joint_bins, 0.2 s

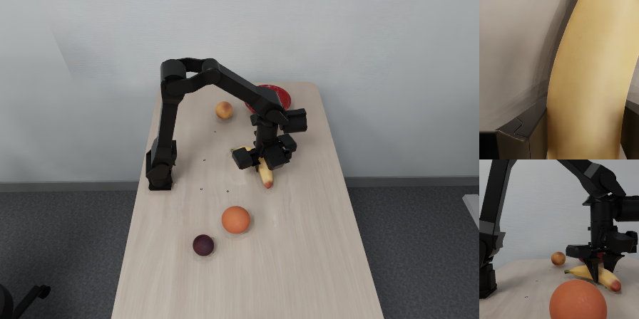R joints 8 105 65 -51 0 75, 306 46 16, -2 -1 -100, -92 -40 2, 31. Camera 222 -618 821, 1 65 -76, 100 -2 0

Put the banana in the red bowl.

129 126 132 122 128 129 0
